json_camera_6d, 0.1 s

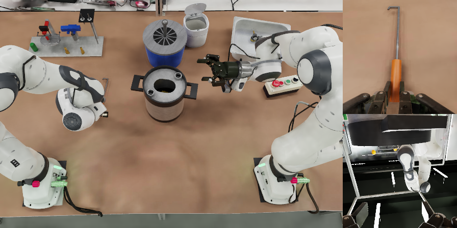R 117 -184 1130, -95 4 -31, 17 89 -42, 87. L -360 -12 1353, 3 -12 99, 100 10 -2, 18. Camera 1250, 2 -42 -91
{"right": {"position": [0.117, -0.184, 1.130], "rotation": [-0.257, 0.451, 0.855, 0.170, 0.892, -0.419], "gripper": 0.087}, "left": {"position": [-0.360, -0.012, 1.353], "rotation": [0.094, -0.989, -0.118, 0.995, 0.097, -0.020], "gripper": 0.018}}

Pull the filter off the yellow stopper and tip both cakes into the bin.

{"right": {"position": [0.117, -0.184, 1.130], "rotation": [-0.257, 0.451, 0.855, 0.170, 0.892, -0.419], "gripper": 0.088}, "left": {"position": [-0.360, -0.030, 1.317], "rotation": [0.091, -0.989, -0.119, 0.995, 0.094, -0.020], "gripper": 0.000}}
